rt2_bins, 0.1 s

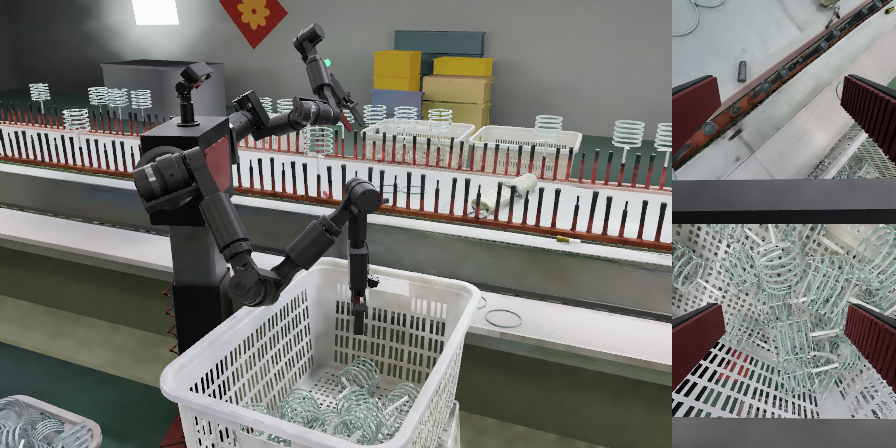R 471 -393 159, 1 0 -100, 15 -99 0, 86. L 413 438 500, 58 0 -82, 50 -78 36, 86. Camera 551 -1715 915, -9 93 -34, 99 10 0

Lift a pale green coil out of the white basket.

0 130 147 108 130 129 144 0 128 128 128 128 128 128 0
